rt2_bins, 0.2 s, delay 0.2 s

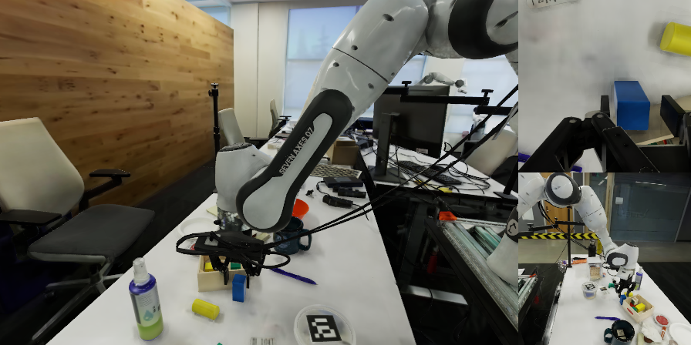R 629 107 59, 0 0 -100, 100 9 0, 53. Camera 451 578 523, 25 -91 -33, -96 -26 1

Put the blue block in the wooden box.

0 124 128 138 129 128 129 226
